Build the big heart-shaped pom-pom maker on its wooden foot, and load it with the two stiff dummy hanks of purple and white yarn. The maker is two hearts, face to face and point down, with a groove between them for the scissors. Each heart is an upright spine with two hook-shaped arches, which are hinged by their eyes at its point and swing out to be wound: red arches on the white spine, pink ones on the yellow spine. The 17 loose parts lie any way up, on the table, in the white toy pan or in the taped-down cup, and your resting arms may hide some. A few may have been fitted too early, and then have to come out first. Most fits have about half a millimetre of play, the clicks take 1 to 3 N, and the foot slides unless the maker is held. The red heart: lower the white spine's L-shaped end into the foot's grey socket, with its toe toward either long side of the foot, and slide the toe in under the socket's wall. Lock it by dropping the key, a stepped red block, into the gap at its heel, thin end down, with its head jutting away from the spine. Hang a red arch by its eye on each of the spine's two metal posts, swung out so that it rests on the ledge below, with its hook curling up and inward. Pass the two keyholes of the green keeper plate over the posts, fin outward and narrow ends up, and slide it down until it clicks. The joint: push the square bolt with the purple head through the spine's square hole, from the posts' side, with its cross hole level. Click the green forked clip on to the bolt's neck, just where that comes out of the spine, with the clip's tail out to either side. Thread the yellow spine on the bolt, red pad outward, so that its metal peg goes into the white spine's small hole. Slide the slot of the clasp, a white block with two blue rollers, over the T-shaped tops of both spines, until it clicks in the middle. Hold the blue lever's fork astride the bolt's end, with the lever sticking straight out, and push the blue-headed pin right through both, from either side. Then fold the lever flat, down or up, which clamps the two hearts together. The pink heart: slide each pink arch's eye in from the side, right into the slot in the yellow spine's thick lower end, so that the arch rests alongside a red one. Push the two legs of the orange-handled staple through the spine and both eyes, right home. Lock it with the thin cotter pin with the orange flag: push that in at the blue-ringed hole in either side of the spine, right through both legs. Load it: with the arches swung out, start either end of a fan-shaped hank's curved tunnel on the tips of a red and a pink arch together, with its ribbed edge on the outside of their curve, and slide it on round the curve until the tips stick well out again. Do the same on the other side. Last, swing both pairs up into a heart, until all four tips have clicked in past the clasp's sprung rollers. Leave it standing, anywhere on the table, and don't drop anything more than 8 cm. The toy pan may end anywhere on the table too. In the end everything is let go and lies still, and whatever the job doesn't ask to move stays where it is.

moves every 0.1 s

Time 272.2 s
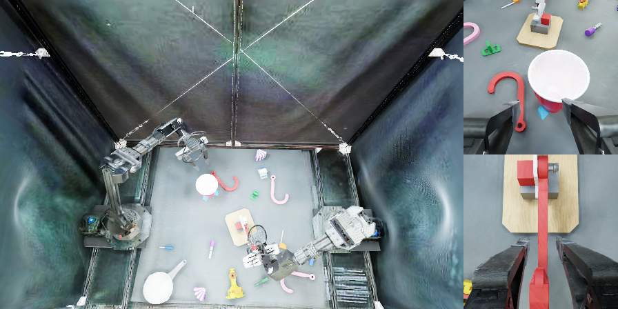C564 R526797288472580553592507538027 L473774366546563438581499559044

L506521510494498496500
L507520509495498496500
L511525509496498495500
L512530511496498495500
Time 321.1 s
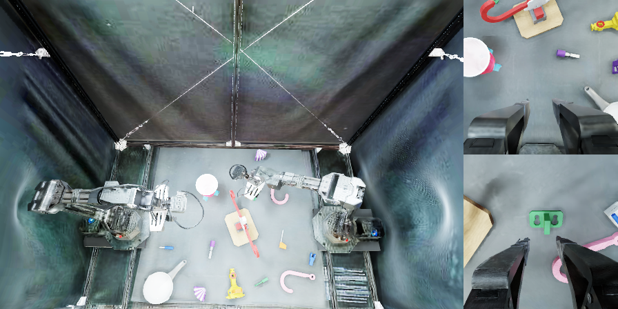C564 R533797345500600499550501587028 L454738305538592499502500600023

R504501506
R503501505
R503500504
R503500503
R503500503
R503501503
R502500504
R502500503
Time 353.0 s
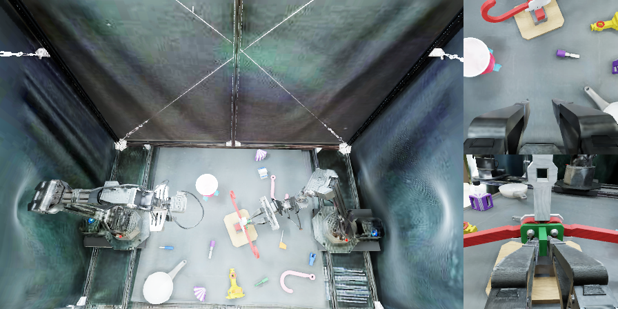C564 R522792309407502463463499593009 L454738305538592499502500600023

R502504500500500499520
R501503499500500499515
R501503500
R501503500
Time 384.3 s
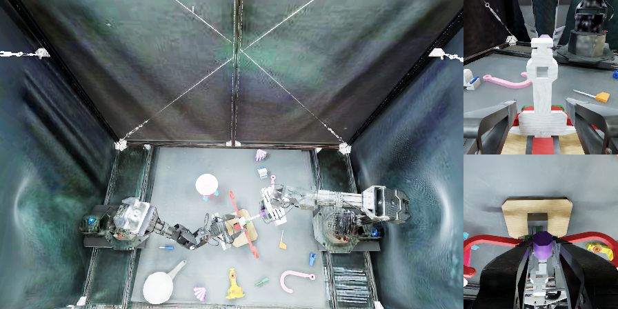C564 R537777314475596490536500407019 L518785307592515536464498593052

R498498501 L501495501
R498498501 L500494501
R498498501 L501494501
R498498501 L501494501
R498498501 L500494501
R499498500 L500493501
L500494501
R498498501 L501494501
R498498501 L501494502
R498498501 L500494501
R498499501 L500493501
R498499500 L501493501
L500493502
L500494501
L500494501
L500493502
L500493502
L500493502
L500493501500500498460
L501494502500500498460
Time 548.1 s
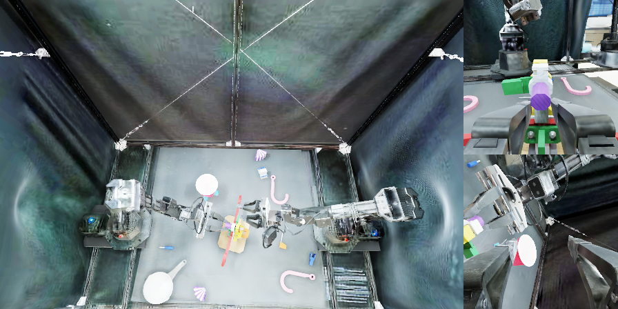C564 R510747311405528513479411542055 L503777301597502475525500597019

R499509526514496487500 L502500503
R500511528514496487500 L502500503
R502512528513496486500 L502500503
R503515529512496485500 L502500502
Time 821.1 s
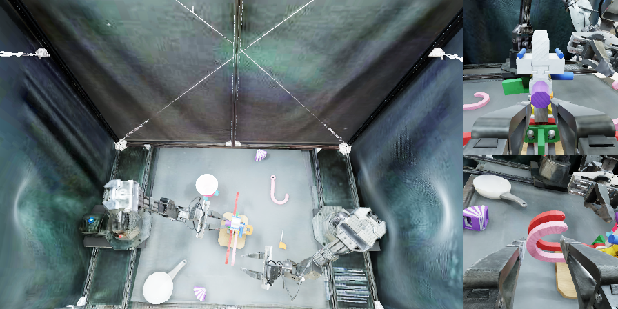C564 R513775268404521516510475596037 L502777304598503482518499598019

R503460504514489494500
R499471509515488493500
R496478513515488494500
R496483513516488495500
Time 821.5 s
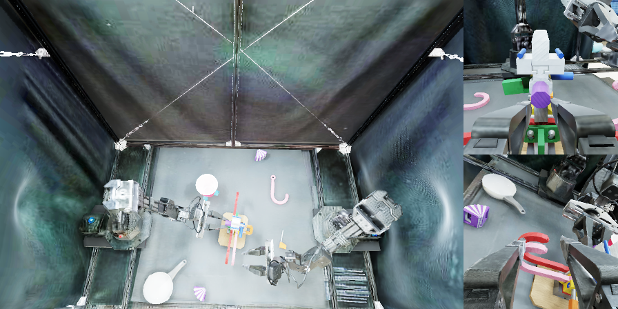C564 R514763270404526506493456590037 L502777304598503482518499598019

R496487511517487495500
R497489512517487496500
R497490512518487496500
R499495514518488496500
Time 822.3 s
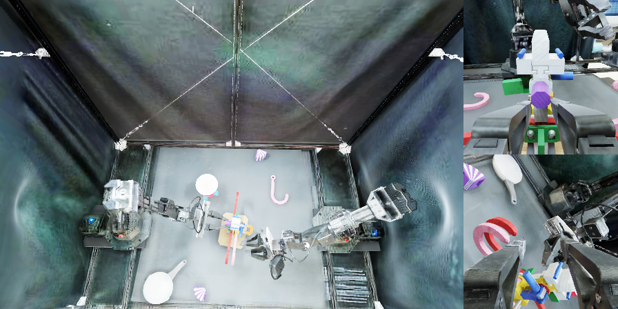C564 R514757279407535490466423554037 L502777304598503482518499598019

R503503517519489495500
R505506519519490494500
R505506520518490495500
R507509521517491494500
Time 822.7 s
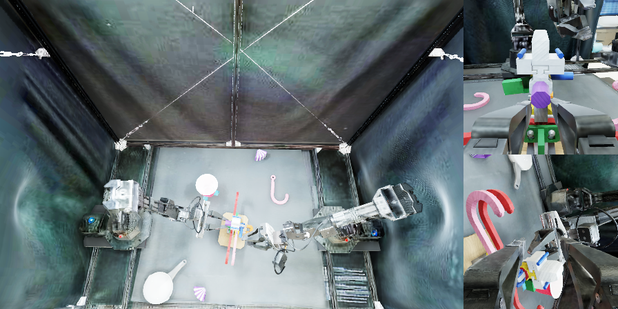C564 R516757285410542487456415528037 L502777304598503482518499598019

R508510522518491493500
R510512523519491492500
R511514523519491491500
R513515524519491491500
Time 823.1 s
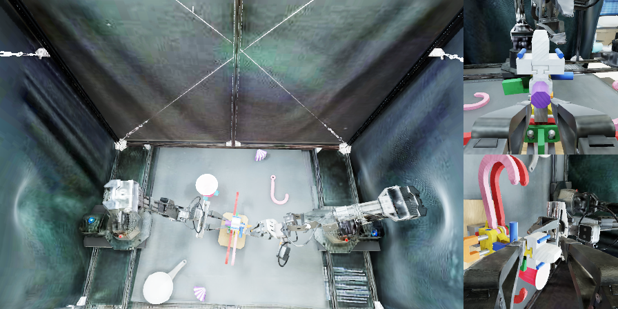C564 R520760292415551487448414500037 L502777304598503482518499598019

R514517526518492490500
R515518528517492489500
R516519529517492488500
R518520529516492487500
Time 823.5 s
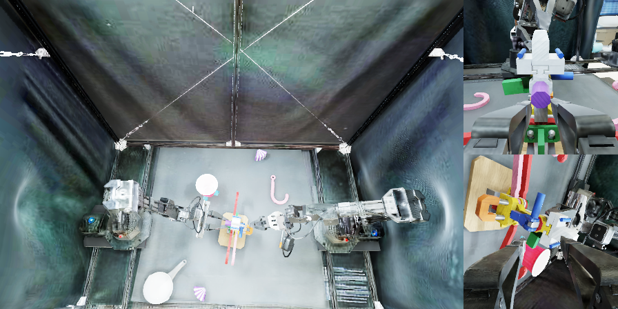C564 R526765302423563492441424474037 L502777304598503482518499598019

R520521530516492487500
R523522530515492486500
R525523530515493485500
R526523530514493484500
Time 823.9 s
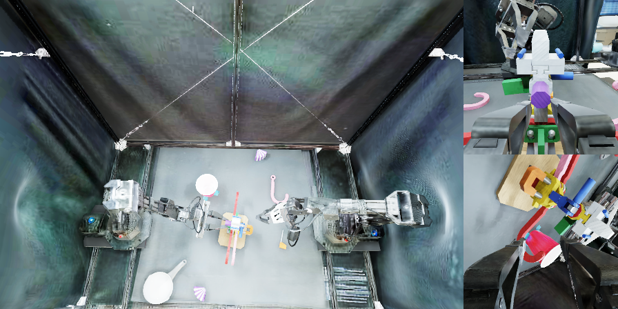C564 R534771312434575499434441453037 L502777304598503482518499598019

R526523530513493484500
R519518521508496488500
R520518520508496488500
R523520522509495486500
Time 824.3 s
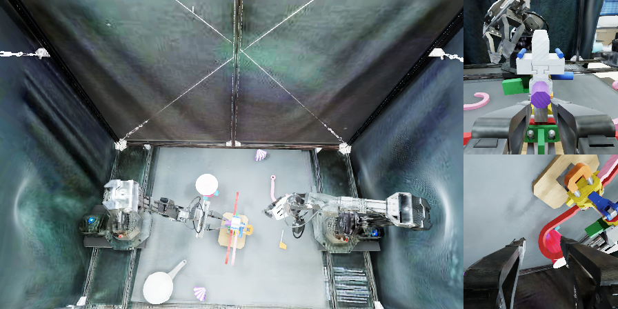C564 R541777320444583505431458441037 L502777304598503482518499598019

R521518520507496487500
R522520521506496486500
R526523522507495484500
R523521520506497486500
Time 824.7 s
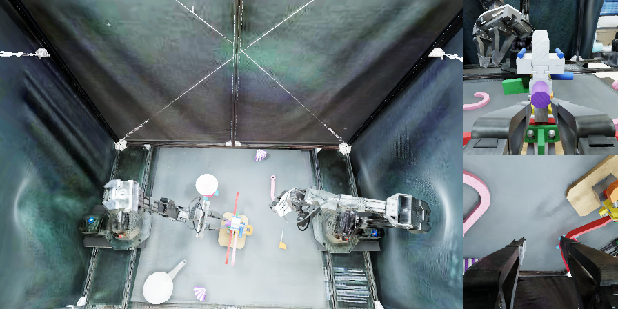C564 R549781328456589511430474433037 L502777304598503482518499598019

R524524519505496485500
R524526518505496484500
R525526517504496484500
R517526512503497488500
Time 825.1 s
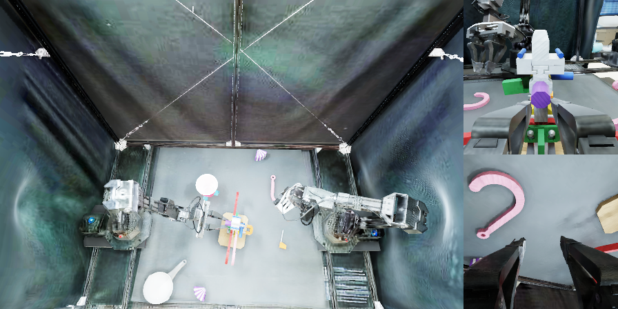C564 R556788334468593516431489428037 L502777304598503482518499598019

R511526507501498490500
R507524503500498492500
R506521502500498494500
R505518501500499495500
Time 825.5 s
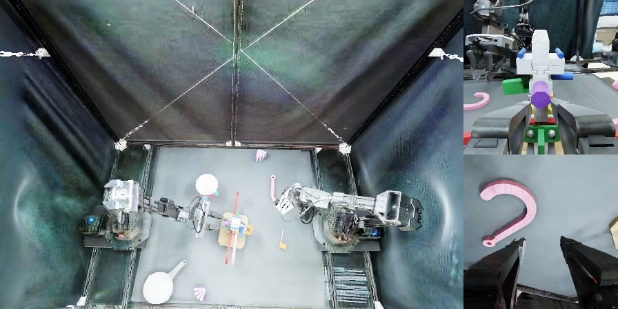C564 R558794335474595517433495426037 L502777304598503482518499598019

R504516501500499495500
R504516501499499495500
R505515500499500495500
R505515500499500495500
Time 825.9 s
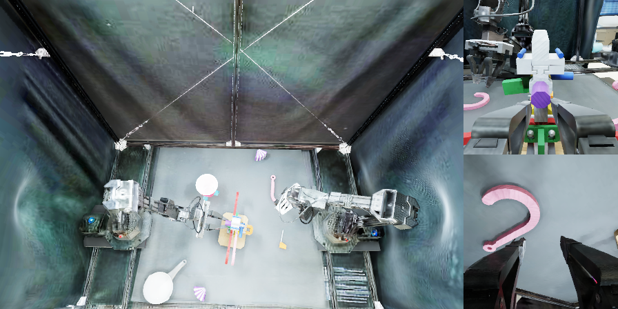C564 R559797336476595518434497425037 L502777304598503482518499598019

R504513500499500495500
R504511499499500496500
R504509499499500497500
R503507499499500497500
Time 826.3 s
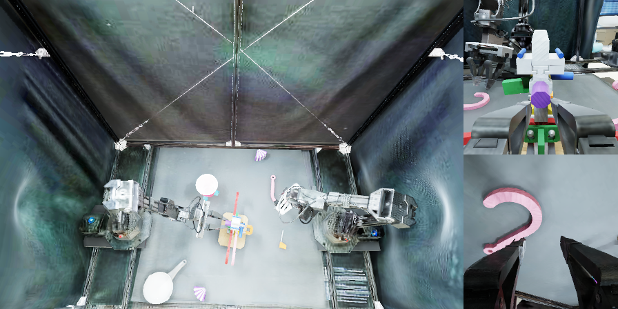C564 R559799336477596518434498425037 L502777304598503482518499598019

R503506499499500497500
R503506499499500497500
R503506499499500497500
R503506498499501497500
R503507498499501497500
R502506498498500497500
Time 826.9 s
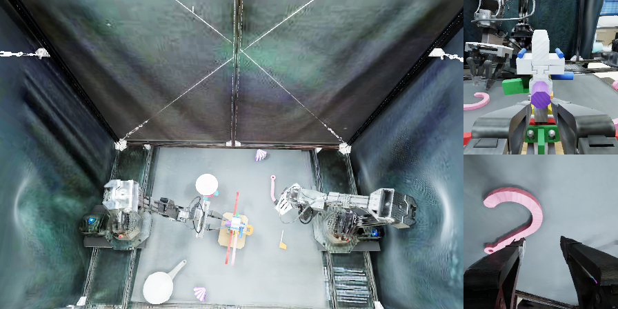C564 R559799337477595519433499425037 L502777304598503482518499598019

R502506498498500497500
R503506499498500497500
R503506499
R502505499
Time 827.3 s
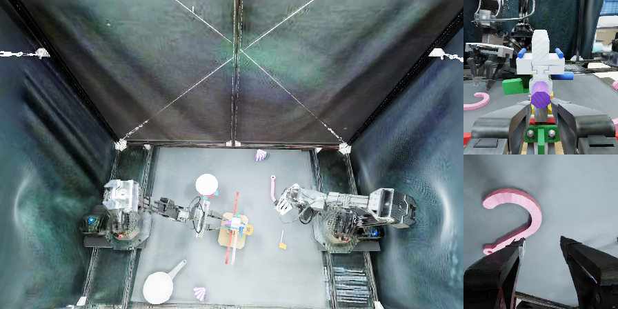C564 R559799336477596518434498425037 L502777304598503482518499598019

R503505500
R503505500
R503505500
R503515502
R504523505500500497500
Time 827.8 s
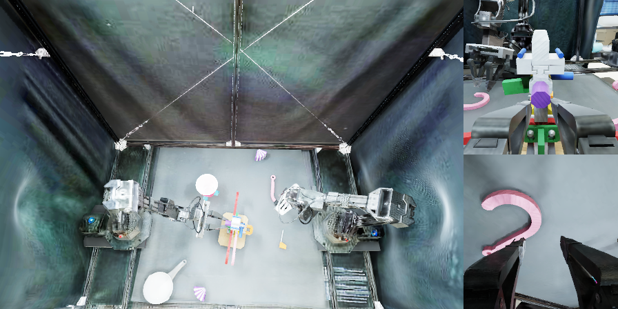C564 R559801336477596518434499425037 L502777304598503482518499598019

R505526506500501497500
R506523505500501497500
R505520503499501497500
R504518502499501497500
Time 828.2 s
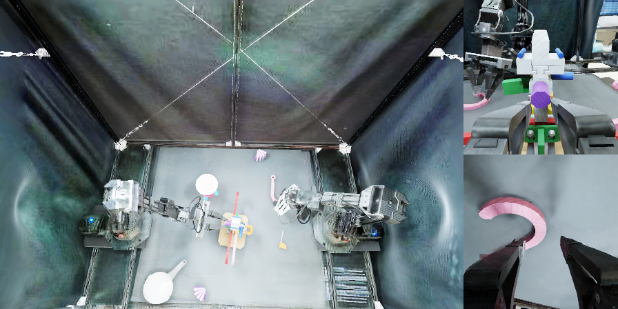C564 R559806338477595519435500424037 L502777304598503482518499598019

R503516502499501497500
R504516502498501497500
R504515502498501497500
R504515502499501497500
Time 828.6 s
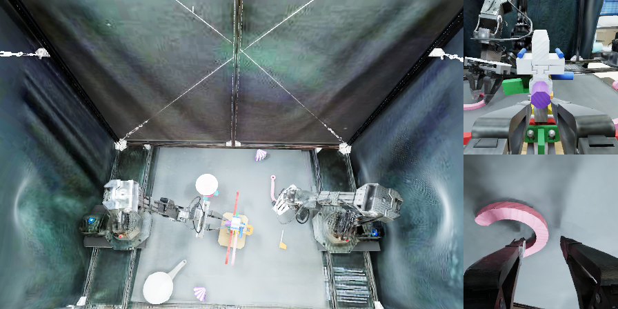C564 R558809339477596519434499425037 L502777304598503482518499598019

R504514501499501497500
R505511500499501497500
R505508499499501497500
R505507499498501497500
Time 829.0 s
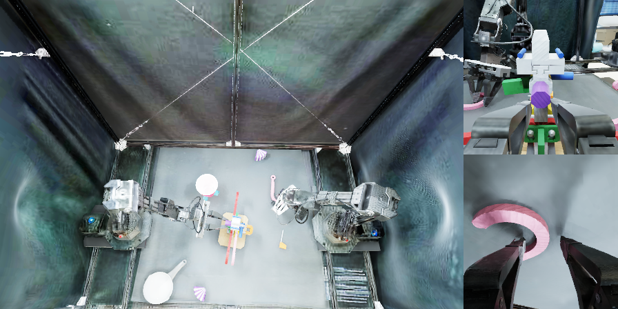C564 R558811339477595519434500425037 L502777304598503482518499598019

R505507499498501497500
R505507499498501497500
R505506499
R505506500499501497500
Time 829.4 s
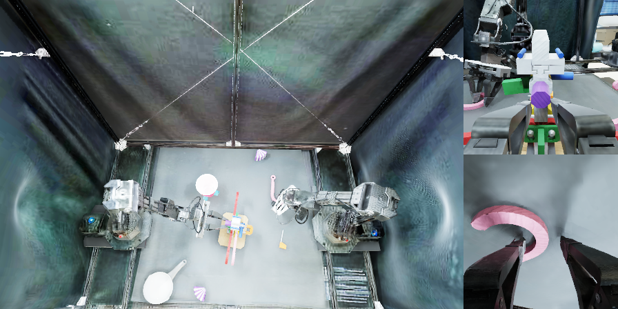C564 R558811339477596519434499425037 L502777304598503482518499598019

R505506500
R505506500
R505506500499501497500
R505506499
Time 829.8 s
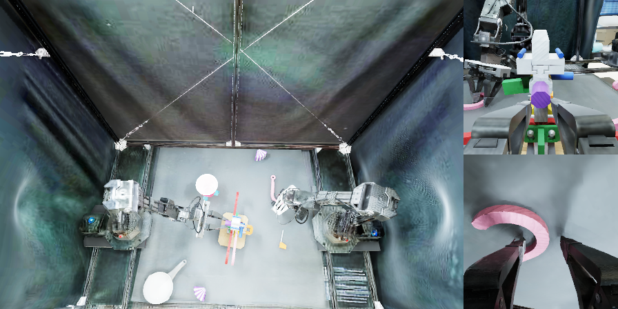C564 R558811339477596519434500425037 L502777304598503482518499598019

R505506499499501497500
R504506499
R505507499498501497500
R505507499498501497500
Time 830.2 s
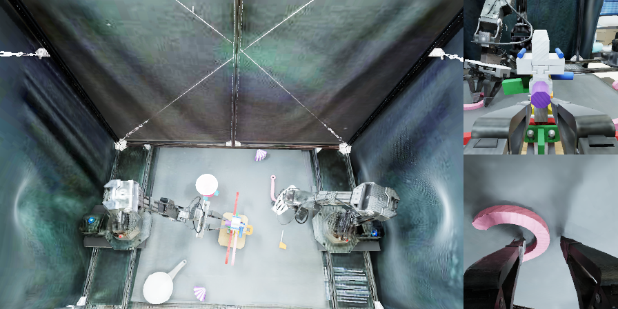C564 R558811339478596519434500425037 L502777304598503482518499598019

R505506499499501498463
R504506499499500498463
R505506499499500497477
R505506499499501497486
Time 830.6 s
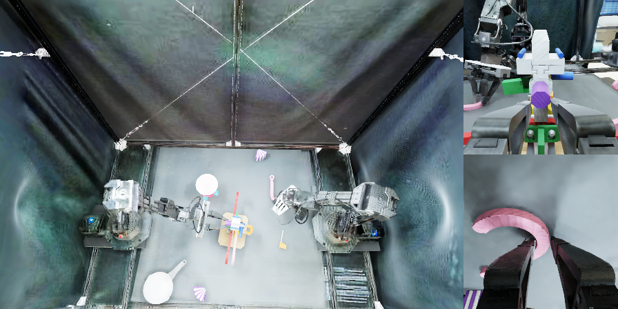C564 R558811339477595519434499425015 L502777304598503482518499598019

R505506500499501497486
R505506500498501497486
R505506499498501497490
R504506499
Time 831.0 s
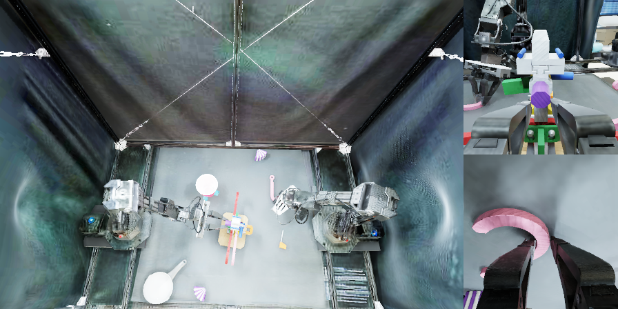C564 R558811339478596519434499425015 L502777304598503482518499598019

R504505500
R504505500
R504505500
R504505500
R504505500
R504505500
R505505500
R504505500
R504505500
R504505500
R504505500
R504489500
R504474500
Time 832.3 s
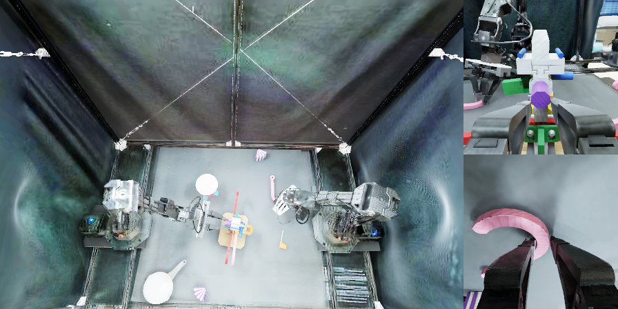C564 R559811339479596518434500425015 L502777304598503482518499598019

R501458504502502502490
R500450508504504505490
R500451513506508509490
R501454517507512512490
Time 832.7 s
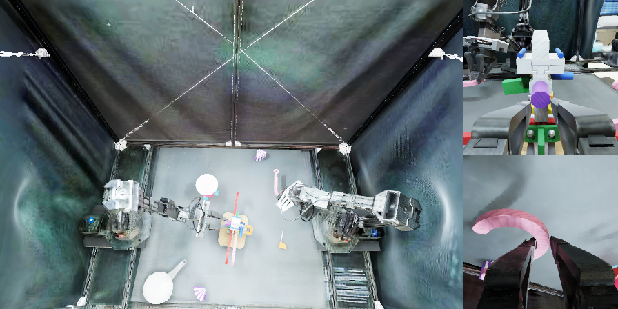C564 R560793341473593524429498429015 L502777304598503482518499598019

R500462519506515514490
R500467520506516514490
R499473520504516514490
R500477519503516514490
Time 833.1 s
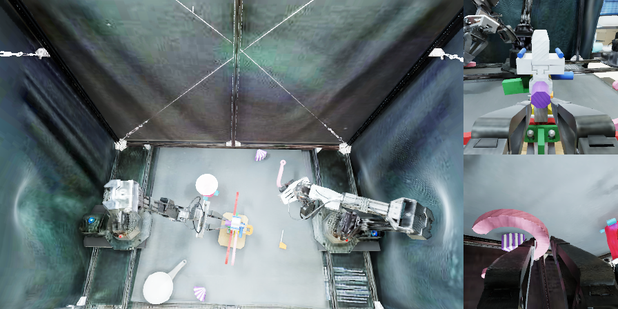C564 R560782346464586535419490442015 L502777304598503482518499598019

R499480519502516514490
R500481518502516514490
R500483517501516514490
R500484516500515515490
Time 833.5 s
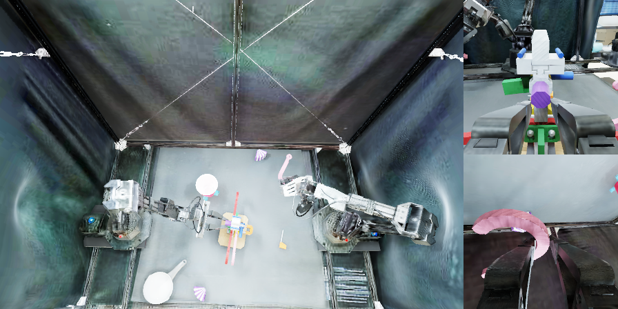C564 R559773353455577546412472461015 L502777304598503482518499598019

R499486516499515515490
R499487516499515515490
R498487515498514516490
R498487515498513516490
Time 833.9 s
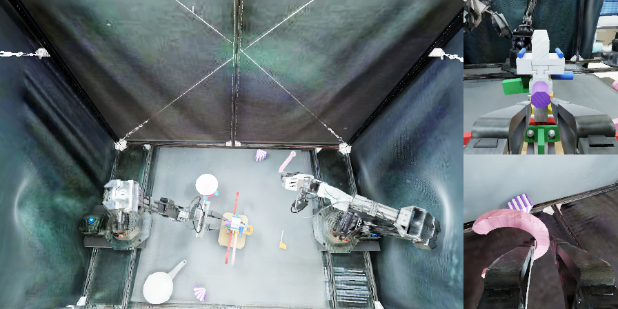C564 R559767358449568553415453477015 L502777304598503482518499598019

R498487515497513516490
R497488514497512517490
R497488513496512518490
R497489513495512518490
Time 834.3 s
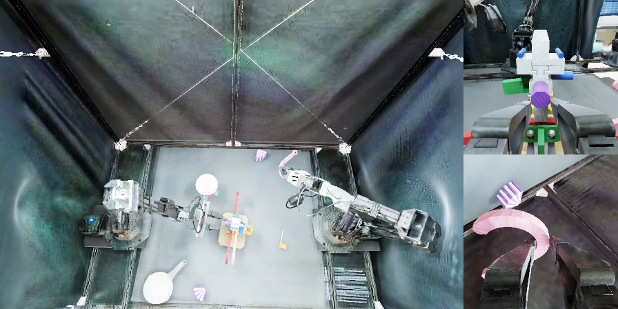C564 R558761362443558559425434492015 L502777304598503482518499598019

R496490512495511518490
R496490512494510518490
R495491511494509518490
R496491511493509518490
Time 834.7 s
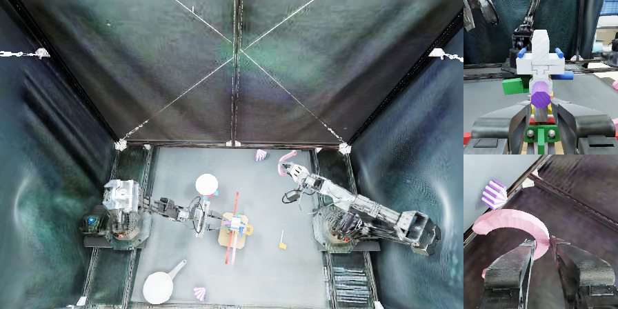C564 R556757366439548562442419506014 L502777304598503482518499598019

R494492509492508518490
R494493509491507518490
R494495508491506518490
R493495508490506519490
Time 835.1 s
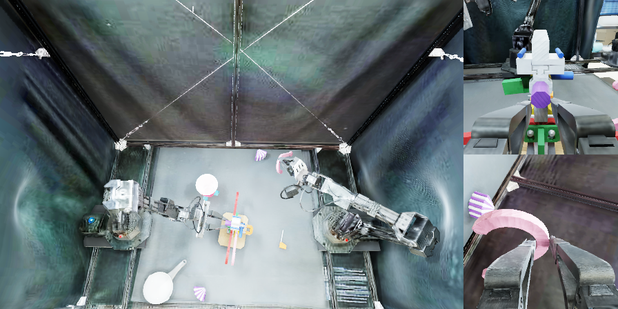C564 R555753368433540563462409518014 L502777304598503482518499598019

R493496507488506520490
R492497506487506520490
R492498505487505519490
R492498505487504519490
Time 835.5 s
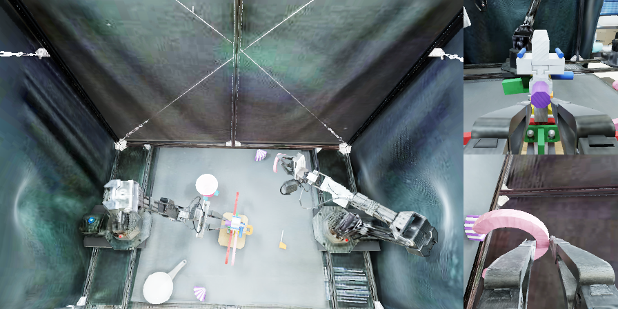C564 R552750369428532562486406532014 L502777304598503482518499598019

R492500504486503519490
R491500504485502518490
R491501502485501517490
R491502502485500516490
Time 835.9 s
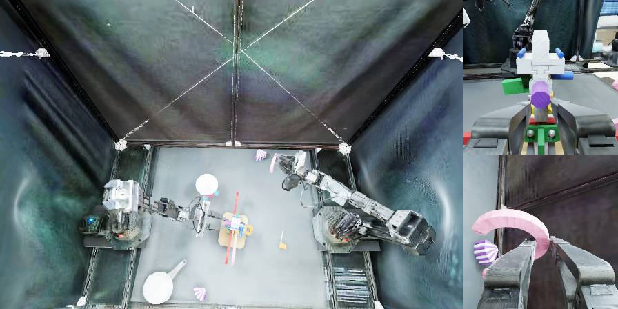C564 R549749369423526558507413549014 L502777304598503482518499598019

R491503501484500516490
R491504501484500515490
R491504500483499515490
R491505499482498515490
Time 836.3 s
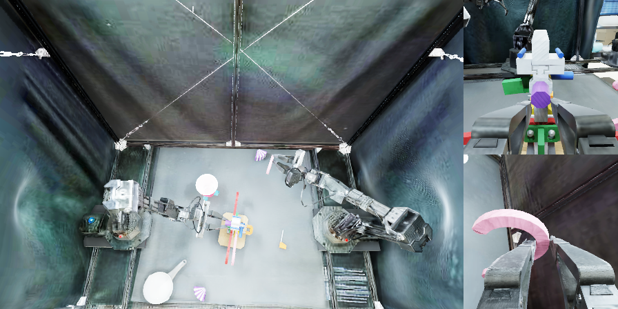C564 R546749368417521552522427565014 L502777304598503482518499598019

R491505499482498514490
R491507498482498513490
R490507497481498513490
R491508498480498512490
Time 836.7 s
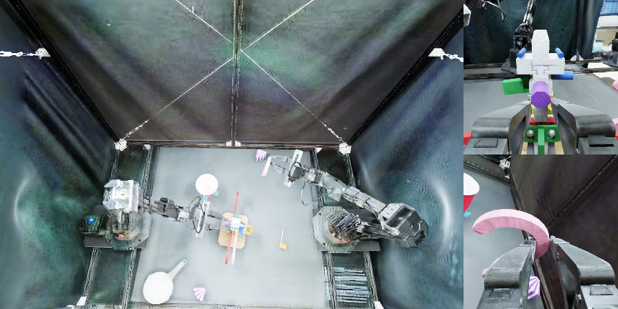C564 R543750367413518545530447579014 L502777304598503482518499598019

R491509497480497512490
R492509497480497511490
R492508497480497511490
R492509496480497510490
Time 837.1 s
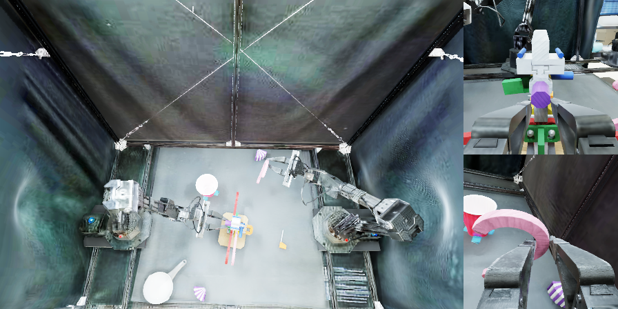C564 R541752365409516537532471591014 L502777304598503482518499598019

R492510497479496509490
R492510496479496509490
R492509497479496509490
R491508497479496509490
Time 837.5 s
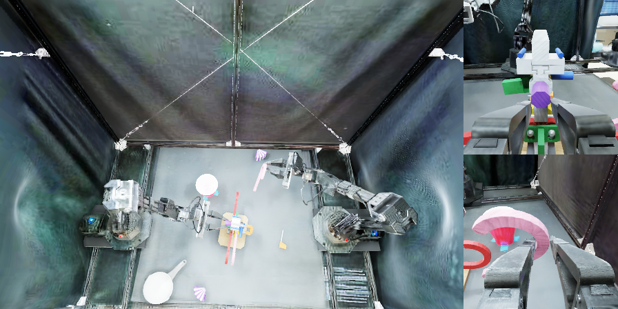C564 R538756362405515527528499596014 L502777304598503482518499598019

R491509497479496508490
R491509498480496507490
R491509497481496506490
R492508498483497506490
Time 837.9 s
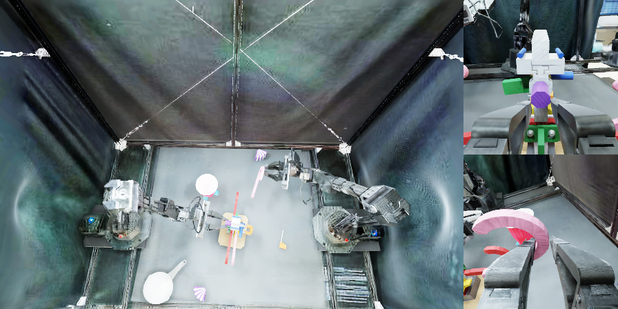C564 R536760359403514519522525594014 L502777304598503482518499598019

R494506500486498505490
R494505501489498503490
R495505502491499502490
R495505502491499503490
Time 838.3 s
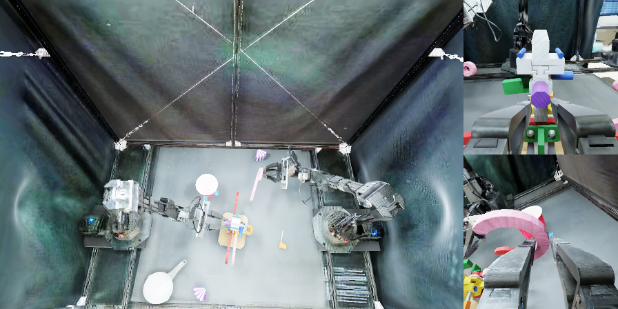C564 R534762358402513514518538591014 L502777304598503482518499598019

R495506501491499503490
R494505501491498503490
R495502502494499502490
R497500503497500501490
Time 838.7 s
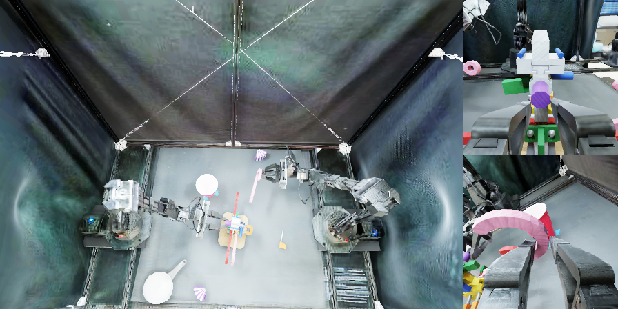C564 R533764357401513511516546587014 L502777304598503482518499598019

R498499503
R498499504
R498499504
R498498504
R498499503
R498498504
R498498503
R498498504
R498498503
R498498503
R498499503
R498498504
R494507501492499502490
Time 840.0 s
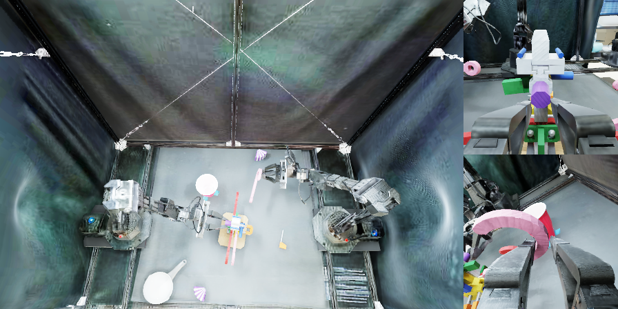C564 R533765357401513511516548586014 L502777304598503482518499598019

R489516497485496503490
R483525493482495502490
R480531490482494500490
R482527492486495499490
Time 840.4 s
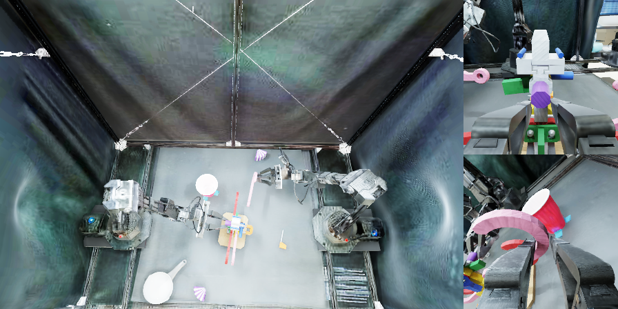C564 R528774355401515503511565576014 L502777304598503482518499598019

R483528493491496498490
R484528494495497497490
R484526493497497497490
R487522495499498498490
